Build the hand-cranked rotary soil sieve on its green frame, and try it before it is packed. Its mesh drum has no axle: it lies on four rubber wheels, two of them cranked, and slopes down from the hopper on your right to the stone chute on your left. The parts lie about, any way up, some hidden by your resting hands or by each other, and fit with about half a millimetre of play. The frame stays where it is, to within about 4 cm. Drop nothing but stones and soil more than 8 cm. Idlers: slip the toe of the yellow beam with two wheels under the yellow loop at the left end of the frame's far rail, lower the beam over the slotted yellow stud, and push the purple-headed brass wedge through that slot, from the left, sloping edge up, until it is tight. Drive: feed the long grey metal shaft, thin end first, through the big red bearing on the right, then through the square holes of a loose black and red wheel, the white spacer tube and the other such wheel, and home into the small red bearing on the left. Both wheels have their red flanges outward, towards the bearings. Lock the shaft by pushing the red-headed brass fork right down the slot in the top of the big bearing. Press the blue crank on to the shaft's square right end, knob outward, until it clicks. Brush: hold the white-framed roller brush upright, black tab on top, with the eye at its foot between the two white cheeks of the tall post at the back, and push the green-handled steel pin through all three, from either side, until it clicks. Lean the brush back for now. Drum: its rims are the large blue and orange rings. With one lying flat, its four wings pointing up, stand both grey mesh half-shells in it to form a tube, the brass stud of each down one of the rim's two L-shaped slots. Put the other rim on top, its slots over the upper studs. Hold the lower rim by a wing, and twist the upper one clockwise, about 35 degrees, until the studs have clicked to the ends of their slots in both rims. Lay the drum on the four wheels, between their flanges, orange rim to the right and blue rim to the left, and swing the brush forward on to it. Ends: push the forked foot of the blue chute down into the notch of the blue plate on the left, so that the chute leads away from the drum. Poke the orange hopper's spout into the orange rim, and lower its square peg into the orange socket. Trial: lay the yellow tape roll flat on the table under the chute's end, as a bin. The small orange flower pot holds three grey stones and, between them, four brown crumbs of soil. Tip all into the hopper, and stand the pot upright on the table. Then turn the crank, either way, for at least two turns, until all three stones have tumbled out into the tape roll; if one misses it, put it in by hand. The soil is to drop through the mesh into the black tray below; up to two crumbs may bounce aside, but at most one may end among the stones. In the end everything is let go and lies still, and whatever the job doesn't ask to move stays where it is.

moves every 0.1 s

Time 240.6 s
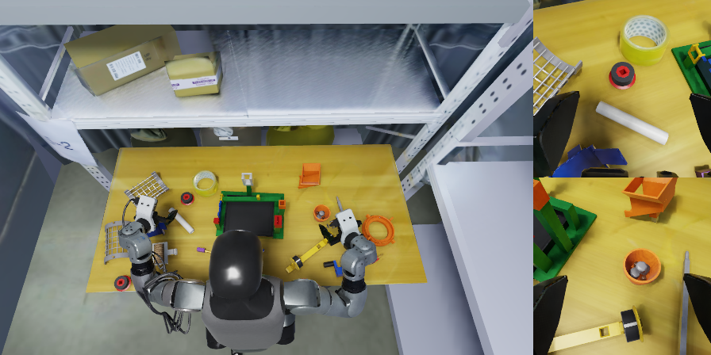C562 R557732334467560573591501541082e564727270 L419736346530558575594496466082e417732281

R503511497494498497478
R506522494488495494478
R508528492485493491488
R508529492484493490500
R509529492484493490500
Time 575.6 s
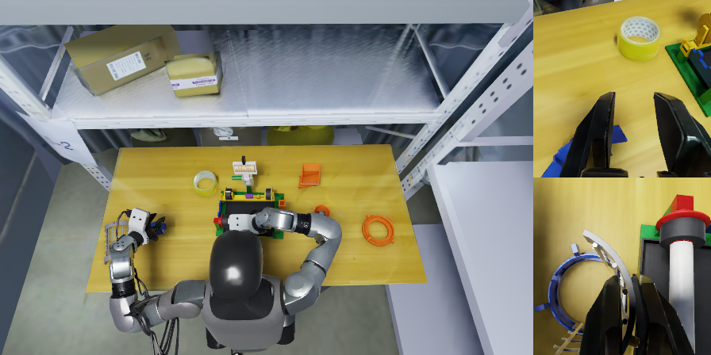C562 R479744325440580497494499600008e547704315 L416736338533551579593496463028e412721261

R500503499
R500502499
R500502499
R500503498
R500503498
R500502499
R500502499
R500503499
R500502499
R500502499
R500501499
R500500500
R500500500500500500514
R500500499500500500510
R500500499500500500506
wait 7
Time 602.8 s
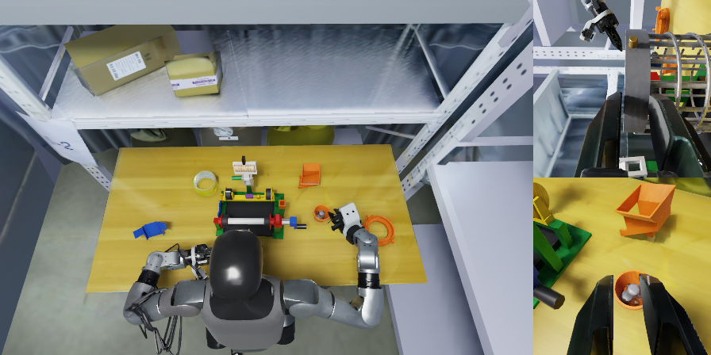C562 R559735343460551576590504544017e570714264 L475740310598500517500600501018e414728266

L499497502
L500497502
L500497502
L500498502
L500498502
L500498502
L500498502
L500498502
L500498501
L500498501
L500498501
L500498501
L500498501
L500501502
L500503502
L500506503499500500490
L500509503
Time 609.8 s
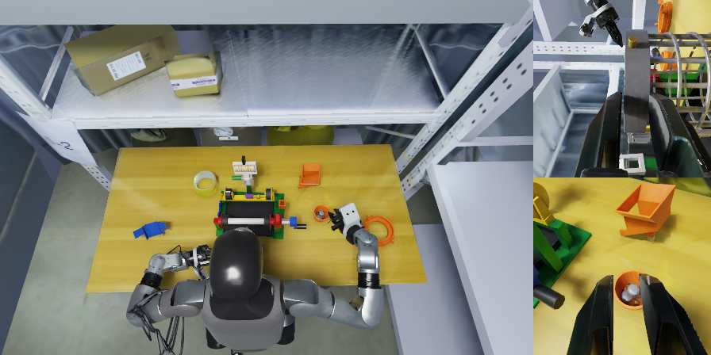C562 R559735343460551576590503544017e570714264 L476741310598498521502600501018e416730265

L500504501
L500504501
L501504501
L501503501
L500503501
L500503501
L500503501
L500503501
L500503501
L500503501
L501503502
L502503502
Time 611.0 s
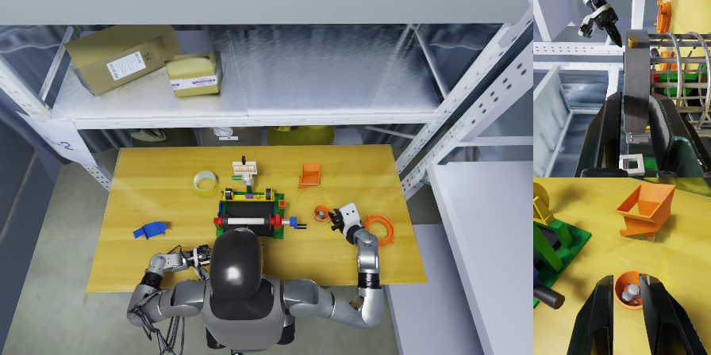C562 R559735343460551576590503544017e570714264 L477742310598499520501600501018e416730265

L497503503499498499490
L492502505498496496490
L492501500500496497490
L495501495504497499490
L501500493505500502490
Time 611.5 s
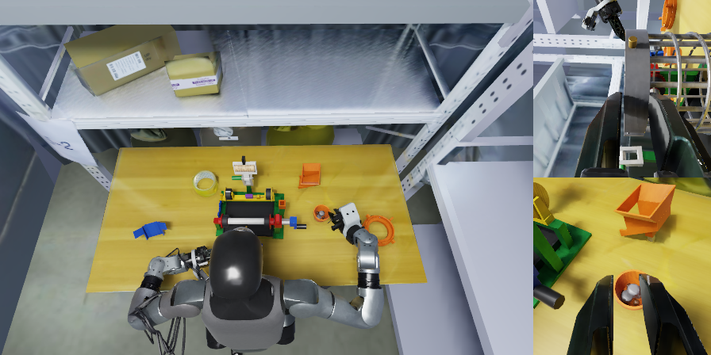C562 R559735343460551576590503544017e570714264 L475742310597495524505600502018e416731263

L506499493505503504490
L509498496503504505490
L511498498501505505490
L510499503497505504490
L508501507495504503490
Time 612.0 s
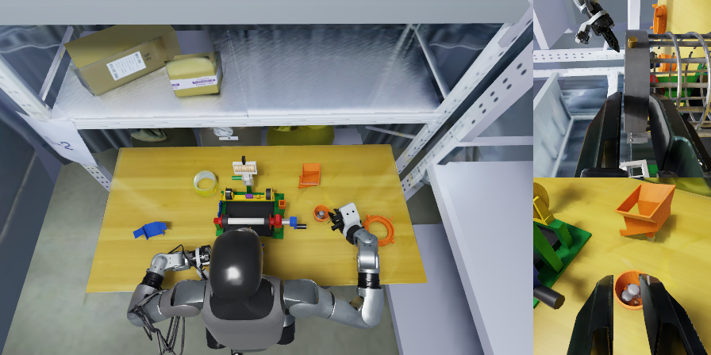C562 R559735343460551576590503544017e570714264 L479742310598502518498600504018e416730266

L502502509494501501490
L498504510493498499490
L492504508495496498490
L489504506497495497490
L488502502500495496490
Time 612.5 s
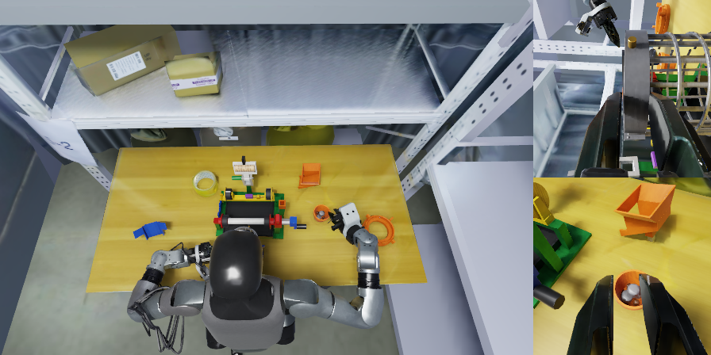C562 R559735343460551576590503544017e570714264 L477742312598498520502600497018e416730268

L490503499502495497490
L492503498503496499490
L498502498503499502490
L503501498503501504490
L506501497502503505490
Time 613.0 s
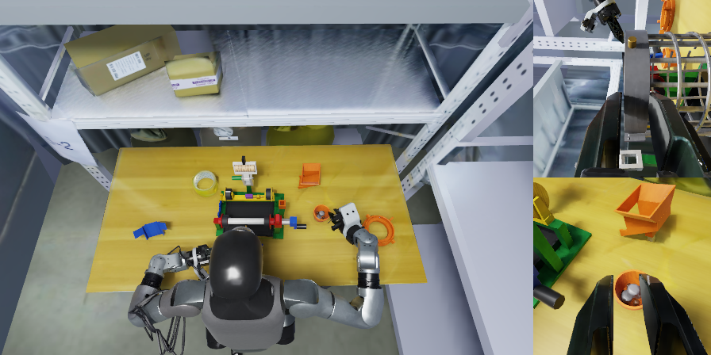C562 R559735343460551576590503544017e570714264 L476742311597497522503600500018e416731265

L504500499501502504490
L502500499
hold
hold
hold
L500500500500500500514
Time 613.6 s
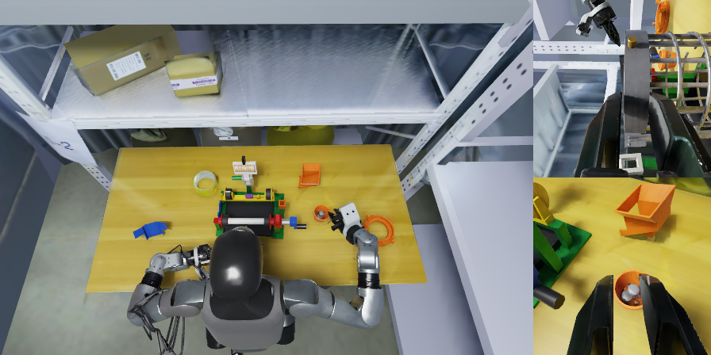C562 R559735343460551576590503544017e570714264 L477742311598499521501600501019e416730266

L500500500500500500511
L500500498500501500508
L500501498
L501501498
L501501498
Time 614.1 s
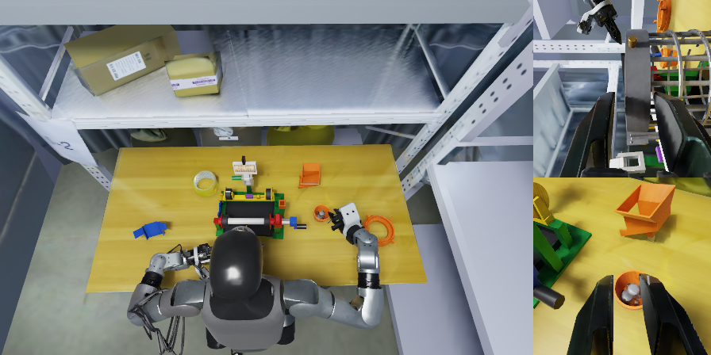C562 R559735343460551576590503544017e570714264 L477742312598499522501600502028e416730266

L500502497
L500502497
L500502497
L500502497
L500502497
L500501498
L500501498
L500501498
L500501498
L500501498
L500501498
L500501499
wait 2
R488491497501495502483 L492501497
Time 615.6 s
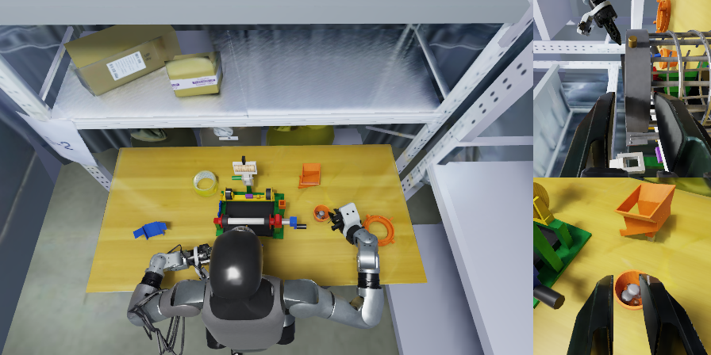C562 R559735343460551576589503545011e570714264 L476742311598499521501600502028e416730265

R477481494502491503483 L483501495
R468474491503487504495 L476501495
R476479493503490503500 L482501496
R475480493503490503500 L486499505501496501500
R471478491503489503500 L488497512501493501500
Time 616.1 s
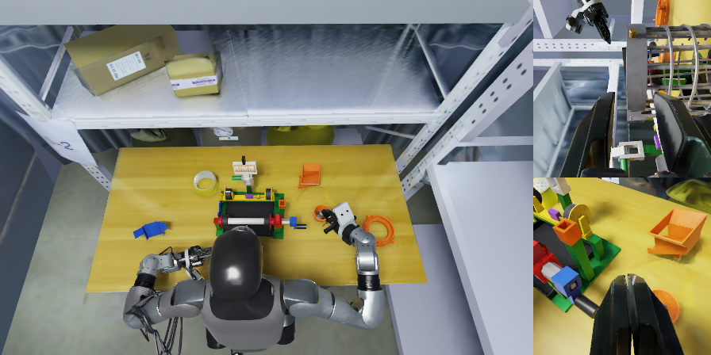C562 R548726340447546571582505558000e570712263 L469742310597499523501600502028e414728264

R465475489503486504500 L486495518502490501500
R476483492502490503500 L490495513501492500500
R474486492503490504500 L491494517502490500500
R469485491503488504500 L491493522502487500500
R465484489504486505500 L490492525502486500500
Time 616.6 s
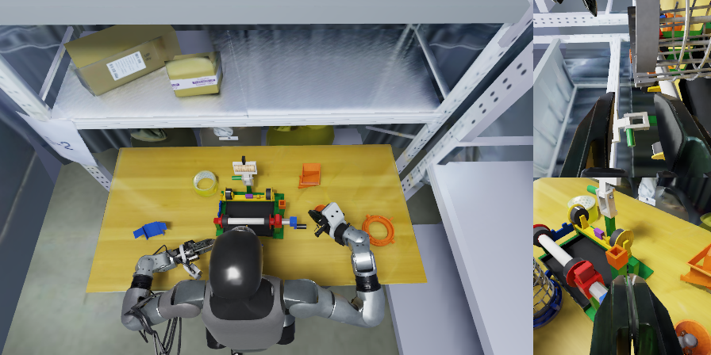C562 R535718336433539563570505571000e571711264 L465739318593499538499600504028e414726263

R463488488503485505500 L488491528502484500500
R461492487504484505500 L487490530501484500500
R464496489503485505500 L489490527501485499500
R464502489503485505500 L488490527499485500500
R462506488502485506500 L487490529499484500500
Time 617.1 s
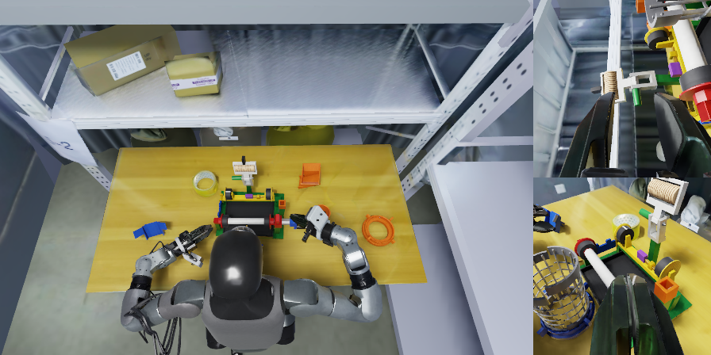C562 R521715331419532549553504584000e571713267 L460736328583499556498600504028e414726262

R465508489502486505500 L487491526498486500500
R466513489502486504500 L486491525497486499500
R466518489503486504500 L486490525495486499500
R465520489503486504500e492523511 L486490525495486499500
R465522489502486504500 L487491523494488498500
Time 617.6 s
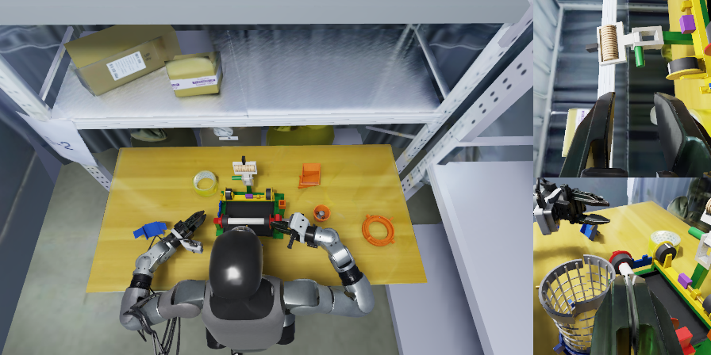C562 R505720325408522531532502595000e568720272 L453733340567503574499600496028e413725263

R464525488502485504500 L486492521493488497500
R464528487502485503500 L486493519492489497500
R476520490501490502500 L491495512495492498500
R477522493501492501500 L489494513493491496500
R475525495501493502500 L486493515490489493500
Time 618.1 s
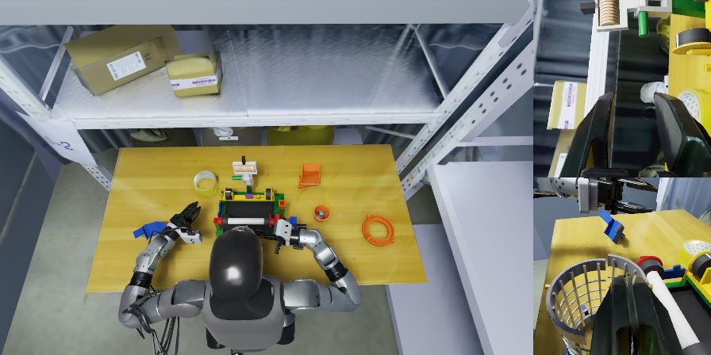C562 R493729322403517517517500598000e563728275 L447732347556510582506599484028e413724264

R480519496501495501500 L483493516487487490500
R489511495500496500500 L483493514486487489500
R495503496 L483495510486488488500
R496501497 L483495508487489487500
R496500497 L483496506487489487500
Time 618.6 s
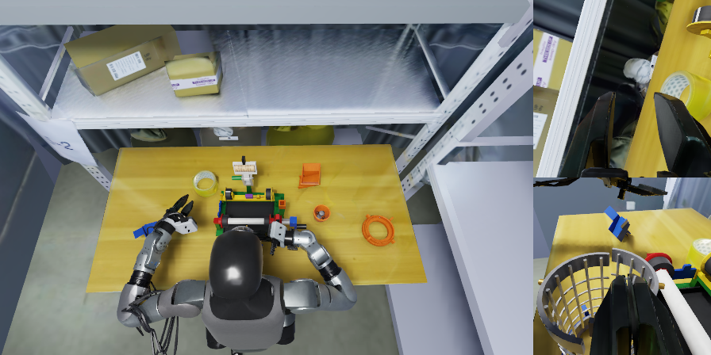C562 R490734322403518514515500599000e561731276 L440730351543519588529590467028e412723265

R496499497 L484497504487489487500
R496499497 L484498501487490486500
R496499497 L484499500487491486500
R497499497 L484499498487491486500
R497499497 L484499497487491486500
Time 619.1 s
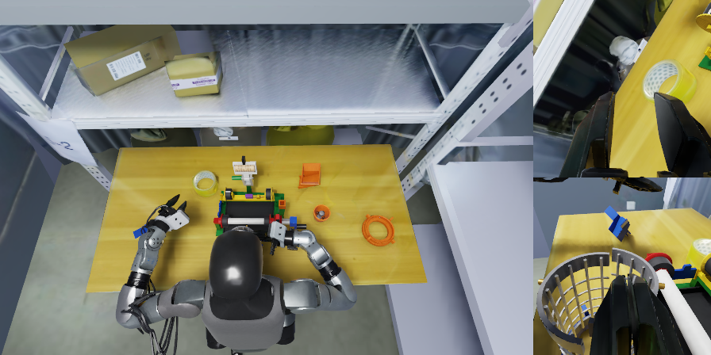C562 R490734322403518514514500599000e561731276 L433731351535529589553572456028e412722264

R496499497 L484500495487491485500
R497499497 L484500494487492485500
R496499497 L484501492487492485500
R496499497 L483501492487492485500
R497499497 L483501491487492485500
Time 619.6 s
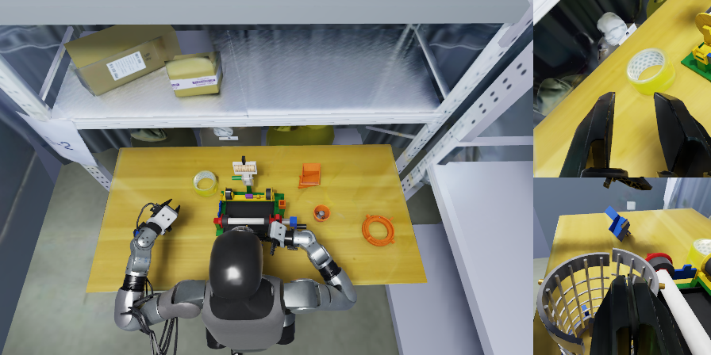C562 R490734322403518514514500599000e561731276 L428732348534538586572549451028e412722262

R497499497 L482501490487492485500
R497499497 L482502489486492485500
R497499497 L482502489487491485500
R496499497 L483502489488491486500
R497499497 L485502490490492487500
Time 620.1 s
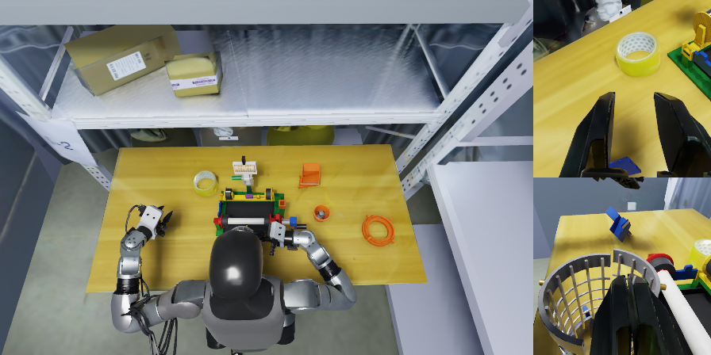C562 R490734321402517514514500599000e561731277 L422734342534547581587517453028e411720261

R498499498 L486502491492494490500
R498499498 L488501493494495492500
R498499498 L489501494495495494500
R498499498 L490500495495495495500
R498500499 L491500495496495495500
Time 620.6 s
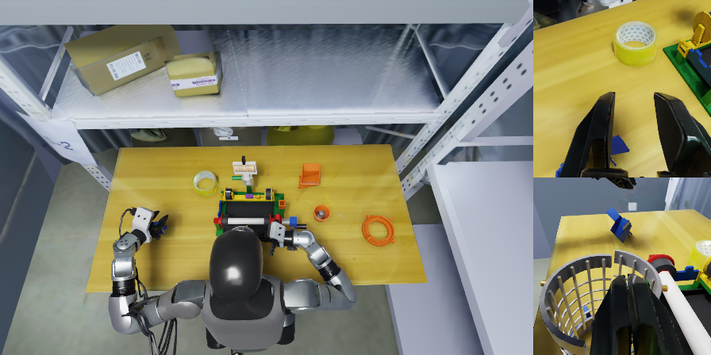C562 R489734321402517513514500599000e561731277 L419735339535550579591503458028e411719260

R499500499 L491500496496495495500
L492500496497496496500
L493500498498497498500
L495498499
L496498500
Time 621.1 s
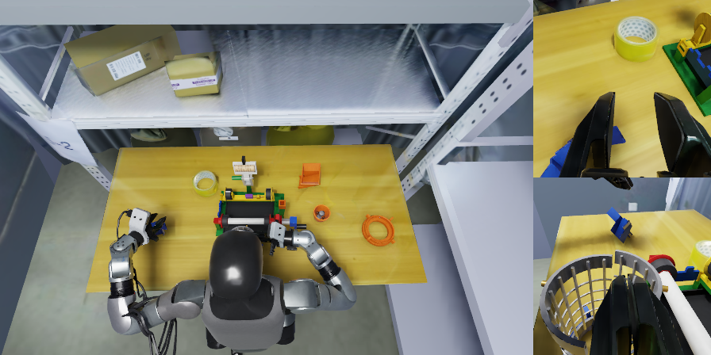C562 R489733321402517513513500599000e561732277 L417736338535551579592495462028e411719260

L497498501
L497499500
L497499501
L497498501
L497499501
L497498500
L497498501
L497498501
L497498501
L497498501
R500503500 L497498501
R500506500 L497498501
R500508500 L497498501
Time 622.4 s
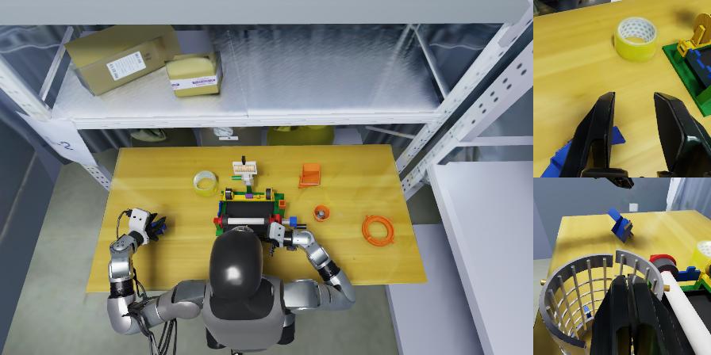C562 R489734321402517513513500599000e560732276 L417736338535551579592495462028e411719260

R500509500 L497499500
R501508498
R503507497
R505508496
R504505495
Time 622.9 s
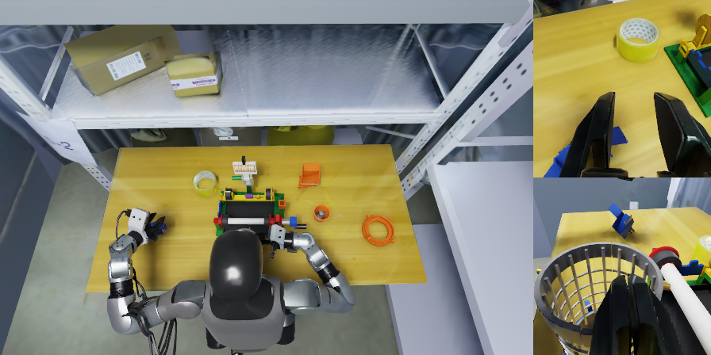C562 R490737320402516513513500599000e560733274 L416735338534551579593496462028e411719260

R504505496
R505506496
R505506497
R504506498
R503506499498501498500
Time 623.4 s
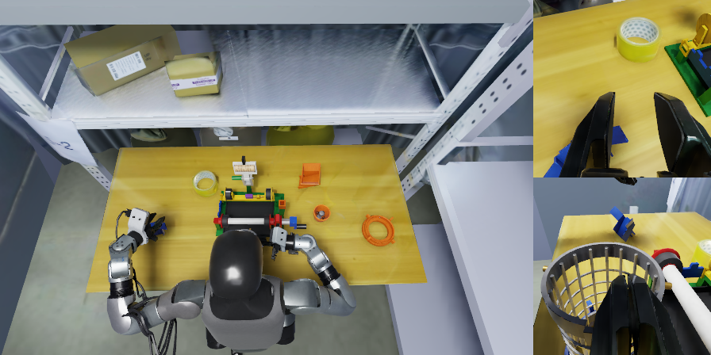C562 R491737319402514513513498599000e560733272 L416736338534551579593496462028e411719260

R502506499498501498500
R502506499498501498500
R502506499498500498500
R502506499497500498500
R502506499497500498500
R502506499497501498500
R502506499497501498500
R502506499497501498500
R502506499497500498500
R502506499497500498500
R499504500499500499500
R497502502500500500500
R497494501
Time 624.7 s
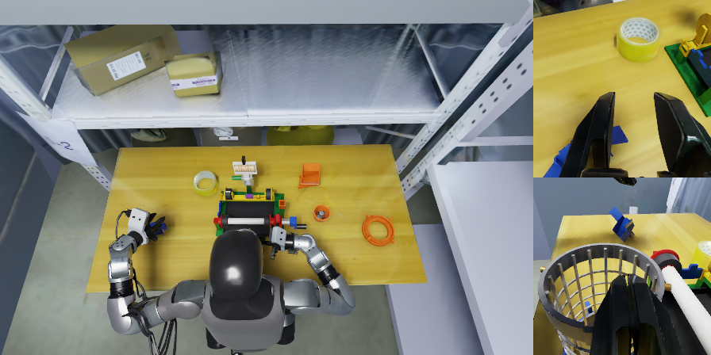C562 R490737319402514513512497599000e560733273 L416736338534551579593496462028e411719260

R499486500
R500487499
R501492500
R501498500
hold
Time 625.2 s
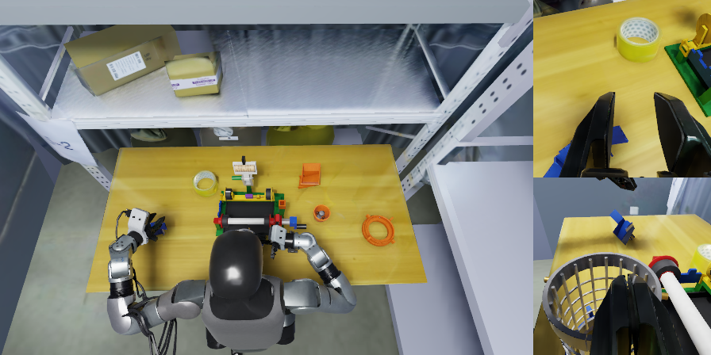C562 R490734319402515512512497599000e561732273 L416736338534551579593496462028e411719260

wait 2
R515494498
R528490495
R534493497497507500500
R533498502495514500500
R532502504493518499533
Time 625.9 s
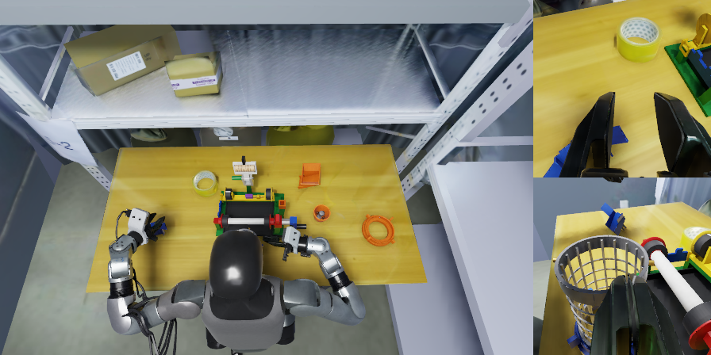C562 R502734318404518522523504597005e564726265 L416736338534551579593496462028e411719260

R532503505493519498533
R532505505492520498523
R532506505491520498505
R532506505491520498500
R533507505491520498500
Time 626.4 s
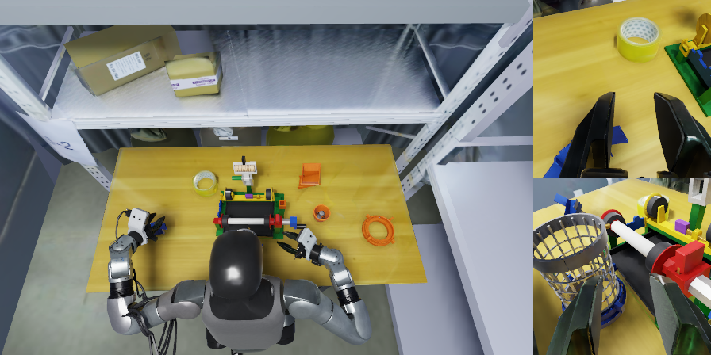C562 R516737320416527547551516584032e564721253 L416736338534551579593496462028e411719260

R534507504491521498500
R534507504491521498500
R534508503491521498500
R534508504490521498500
R534509503490521498500
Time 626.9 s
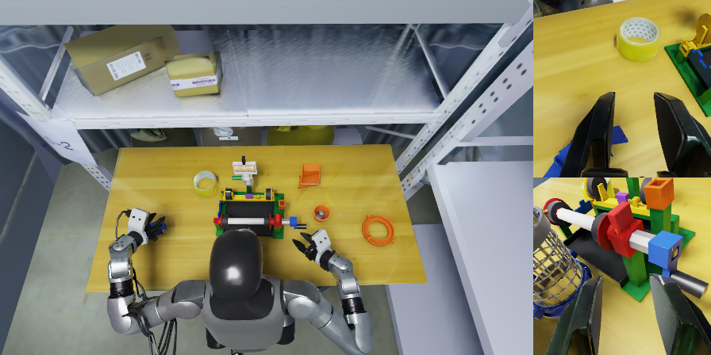C562 R529741322433536564573523564032e563717247 L416736338534551579593496462028e411719260

R534509502490521498500
R535510502490521498500
R535510502489521499500
R536511501489522499500
R537511500488522498500
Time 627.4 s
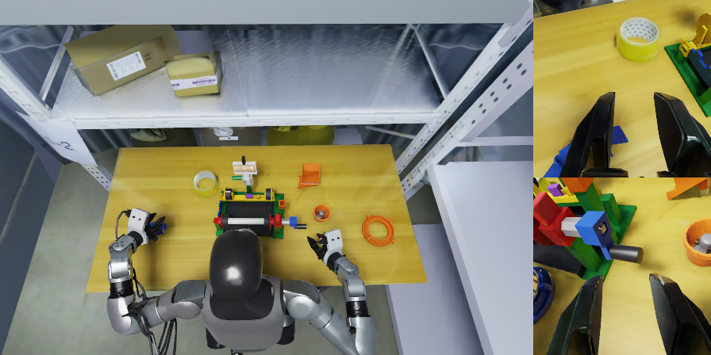C562 R544745324459550576591528531032e563714245 L416736338534551579593496462028e411719260

R537511500488521498500
R537511500488521498500
R537511500489522498500
R537510499489522498500
R537510499489522498500
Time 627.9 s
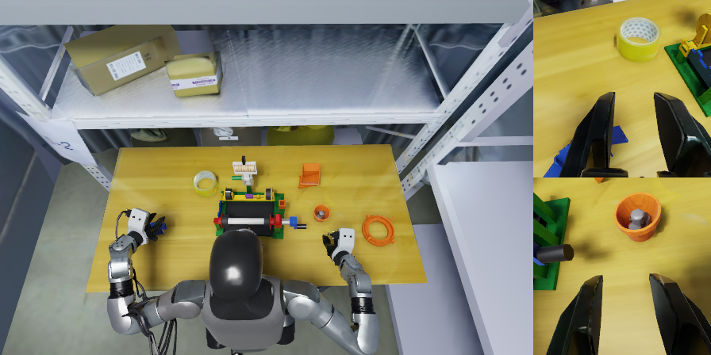C562 R559750326485564576596527497032e565713248 L416736338534551579593496462028e411719260

R537510499489522498500
R537510499489522498500
R537511497489522498500
R536512496488522499500e505506515
R536512497488522499500e505507517
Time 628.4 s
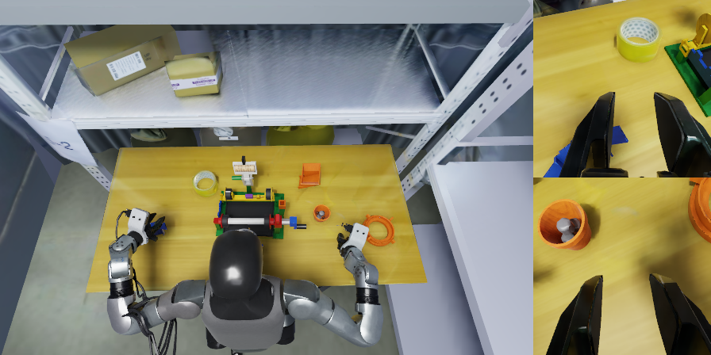C562 R574753327510574566591520463032e567713254 L416736338534551579593496462028e411719260

R536513496488521499500
R536514493487522498500
R536512495488522498500
R535511496489522498500e503508523
R526509495492515499500e500512517
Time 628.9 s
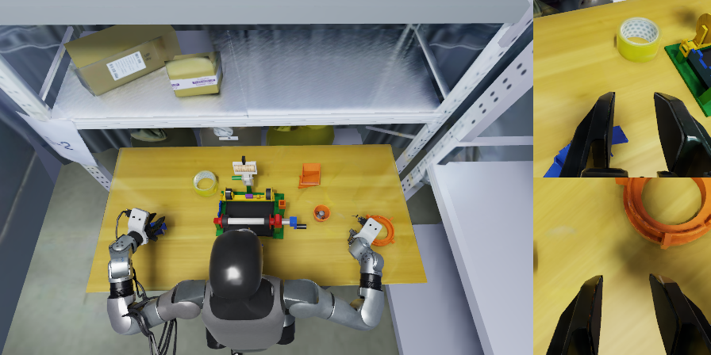C562 R587757328530582549576511436032e569715263 L416736338534551579593496462028e411719260

R522509493492513500500
R522508492492512498500
R522506495493512498500
R518504496494510498500e498509515
R515504496495508498500e496512514
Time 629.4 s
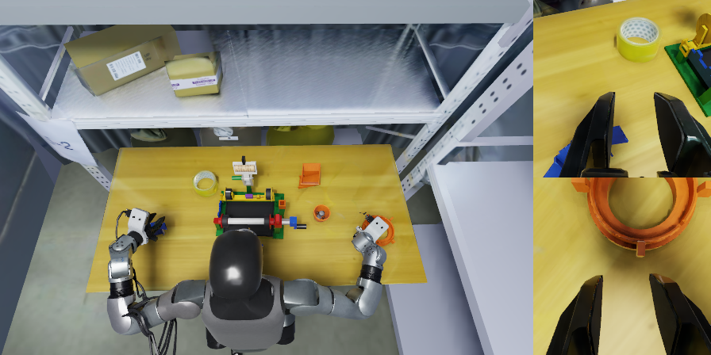C562 R594761328536586536565505424032e569718270 L416736338534551579593496462028e411719260

R513504495496506498500
R513503494497505498500
R509504497498503498500
R506505499e495510507
R505506499e494513507
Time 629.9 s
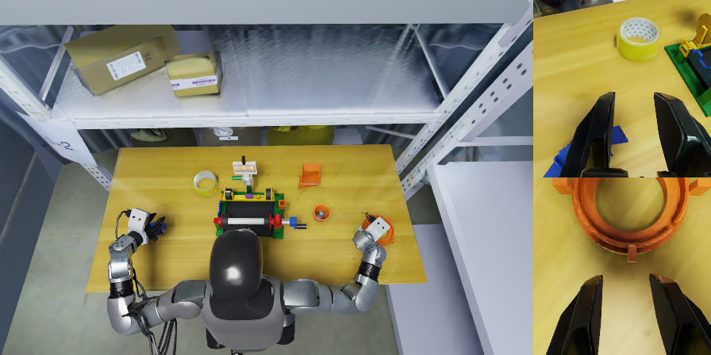C562 R596763328538587532562502422032e567722273 L416736338534551579593496462028e411719260

R506505498
R508501496
R505500498
R503499499
R503499499
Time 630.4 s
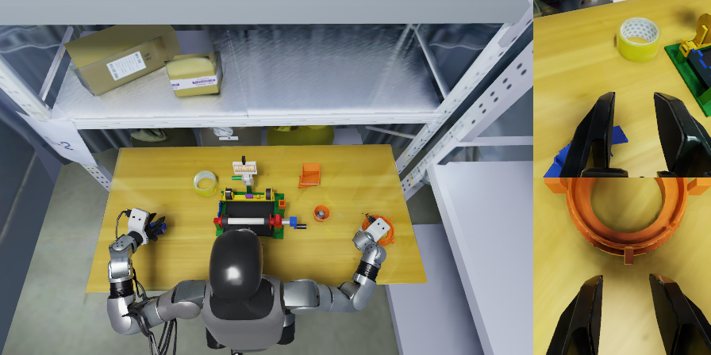C562 R597764327539586531562500422032e566724274 L416736338534551579593496462028e411719260

R503499499
R503499499
R503499499
R503499499
R503499499
R503499499
R502499499
R502498500
R501498500
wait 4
R505506502
R507511504
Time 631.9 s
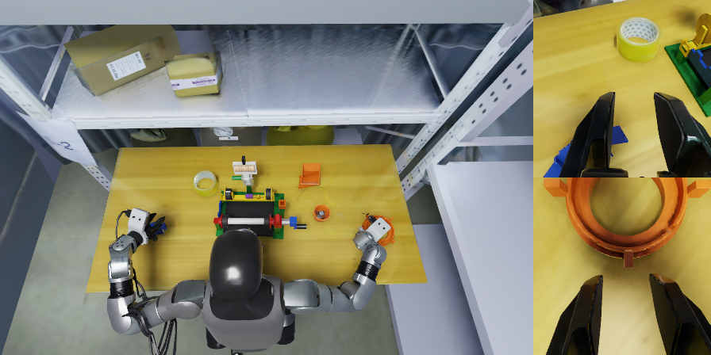C562 R598765328539586532562501421032e566724274 L416736338534551579593496462028e411719260

R508515504499500500500
R506510502
R506508501
R505506501
R505506502
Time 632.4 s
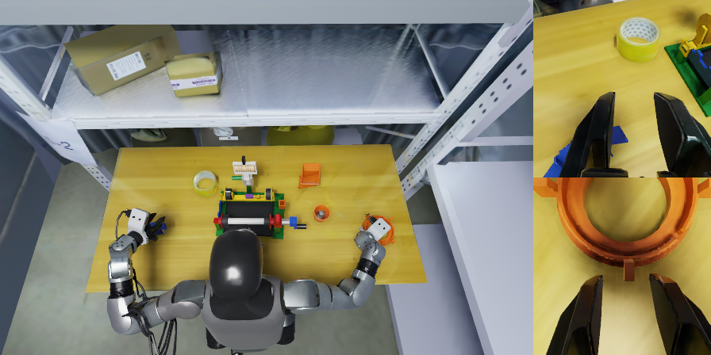C562 R600770329539587531562501421032e566724277 L416736338534551579593496462028e411719260

R505506502499500500500
R506506502
R506507502
R505506501
R503502500
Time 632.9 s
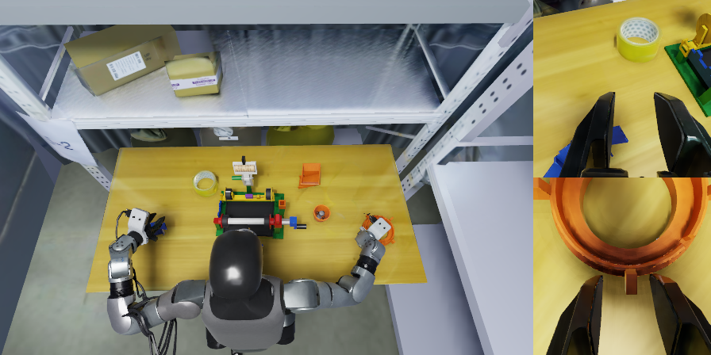C562 R601772330538587531562501421032e566723279 L416736338534551579593496462028e411719260

R502500500
R502499500
hold
hold
R502499500
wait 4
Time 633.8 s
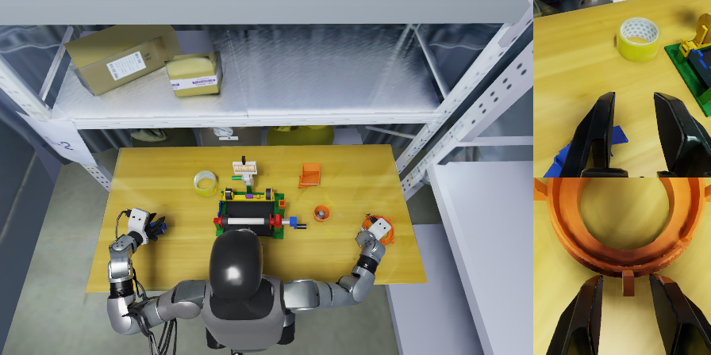C562 R601772330539587531562500421032e566723279 L416736338534551579593496462028e411719260

R500500500500500500468
R500499501500500500468
R500499501500500500482
R500500500500500500494
R500500500500500500494
R500500500500500500493
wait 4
R497488500
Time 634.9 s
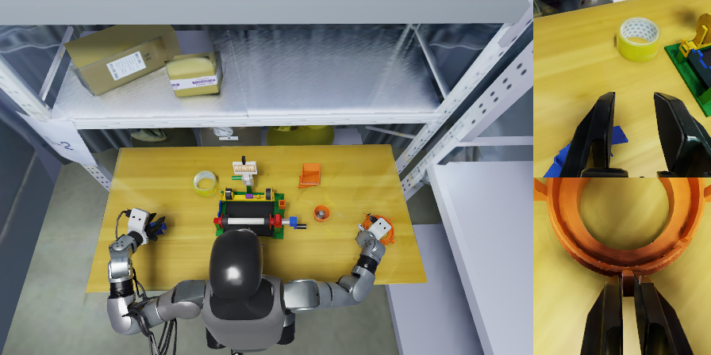C562 R601772330539587530562500421007e566723279 L416736338534551579593496462028e411719260

R494477500
R491468502
R491464504
R494476503
R496488502
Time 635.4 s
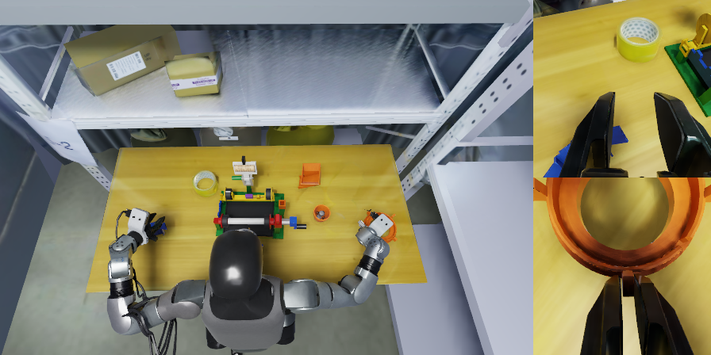C562 R599762329539587529562499421007e567722278 L416736338534551579593496462028e411719260

R498495502
R499496502
R499497502
R500497502
R500498502
R500498502e498503503
R500498502
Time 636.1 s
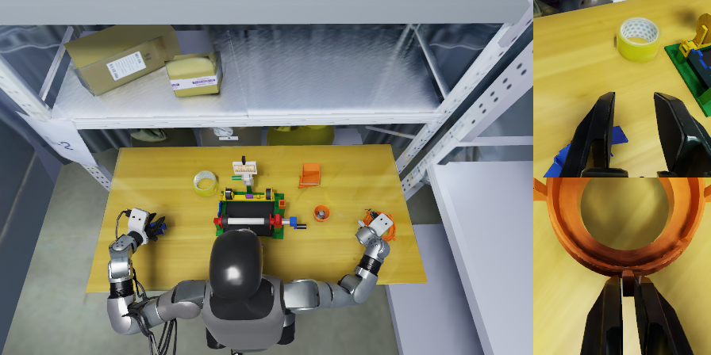C562 R598761330538587530562500422007e567722278 L416736338534551579593496462028e411719260

R500497501
hold
hold
hold
hold
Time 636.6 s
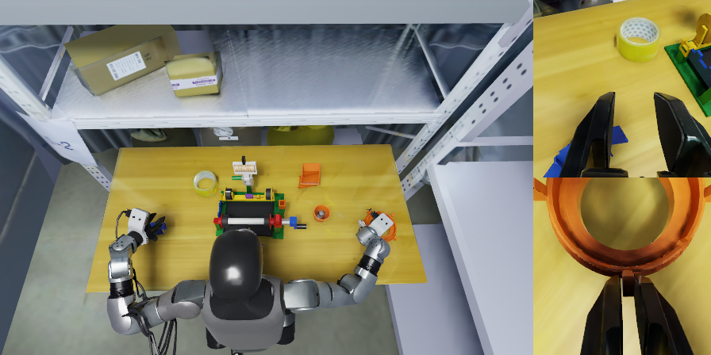C562 R599761330539587530562499421007e567722279 L416736338534551579593496462028e411719260

hold
hold
hold
hold
R487494506505494501493 L503498503504504505514
R474487511509488501493 L505495505508508510514
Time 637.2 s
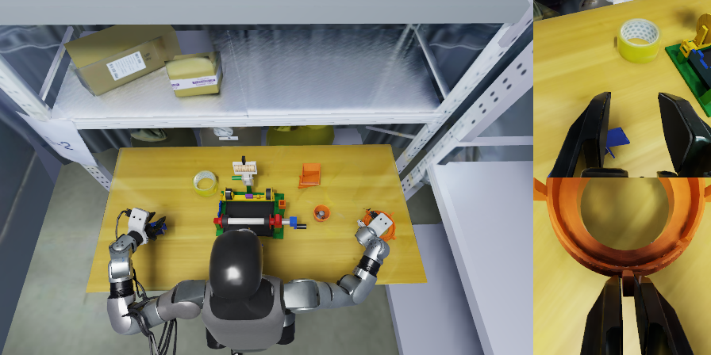C562 R596760331537586534564502424007e566723278 L416735338534550579592500460038e411719259

R475487511508489501493 L505496504507507510508
R474484512509488501493 L506496505508507510500
R471484512510486501493 L507495505509508512500
R475488510509488501493e495509496 L506496504508507510500
R475486511510488501493e495508496 L507495505509508511500
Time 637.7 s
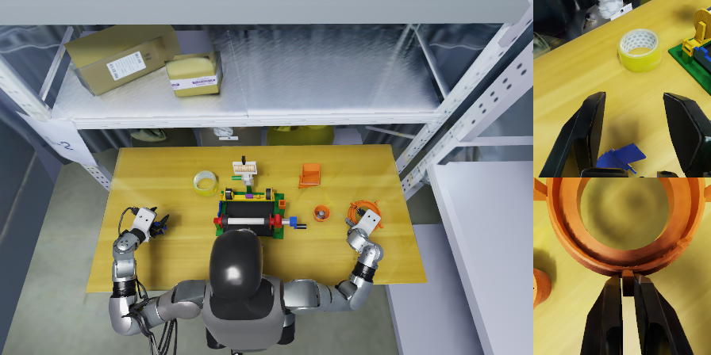C562 R585755335529582550576512437007e565726274 L419733340535547581586518452042e412719259

R472485512511486501493 L508495506510509512500
R466482513513482501493 L509493507512511514500
R464482514513481501493 L510492507513511515500
R464482513513481501493 L509492507514511515500
R464482513512481500493e501498492 L509493507514511515500
